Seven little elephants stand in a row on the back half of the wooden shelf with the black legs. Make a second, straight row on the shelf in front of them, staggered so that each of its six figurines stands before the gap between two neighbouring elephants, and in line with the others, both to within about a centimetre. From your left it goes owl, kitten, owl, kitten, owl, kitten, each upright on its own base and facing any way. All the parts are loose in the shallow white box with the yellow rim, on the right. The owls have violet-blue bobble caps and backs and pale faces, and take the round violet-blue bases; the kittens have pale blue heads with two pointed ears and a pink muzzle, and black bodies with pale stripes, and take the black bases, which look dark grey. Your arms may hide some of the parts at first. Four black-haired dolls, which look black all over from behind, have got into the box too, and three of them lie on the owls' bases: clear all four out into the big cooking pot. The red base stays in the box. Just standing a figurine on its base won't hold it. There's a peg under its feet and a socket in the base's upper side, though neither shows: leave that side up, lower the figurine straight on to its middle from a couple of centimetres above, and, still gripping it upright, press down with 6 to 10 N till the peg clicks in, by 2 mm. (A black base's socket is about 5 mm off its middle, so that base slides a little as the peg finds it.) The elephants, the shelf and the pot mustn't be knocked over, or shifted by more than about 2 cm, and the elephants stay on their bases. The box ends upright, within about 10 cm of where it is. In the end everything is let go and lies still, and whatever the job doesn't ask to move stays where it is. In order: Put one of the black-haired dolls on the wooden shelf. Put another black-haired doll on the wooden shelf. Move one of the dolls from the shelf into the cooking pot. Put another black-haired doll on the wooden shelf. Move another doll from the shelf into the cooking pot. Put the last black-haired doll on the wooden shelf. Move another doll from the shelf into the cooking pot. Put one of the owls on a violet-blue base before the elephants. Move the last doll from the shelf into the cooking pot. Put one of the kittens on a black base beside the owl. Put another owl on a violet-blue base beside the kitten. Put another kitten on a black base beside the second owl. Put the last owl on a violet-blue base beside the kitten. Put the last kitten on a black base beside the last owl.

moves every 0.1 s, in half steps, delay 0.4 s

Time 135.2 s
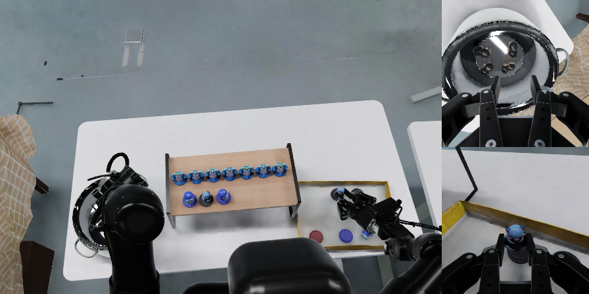C564 R590806353463547580408494461031e611717282 L412771326474596502435484426045e453659296

R506504498
R504500500
hold
hold
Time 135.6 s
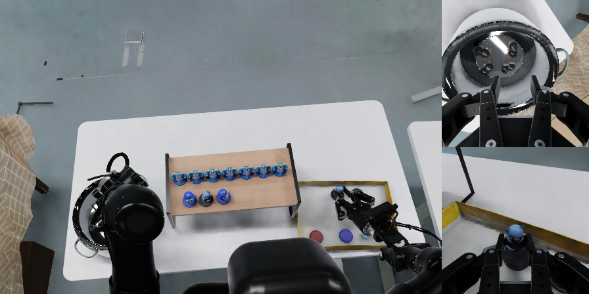C564 R591807354467541585407502463031e614723275 L412771326474596502435484426045e453659296

hold
hold
R500508500498500498490
R500514500
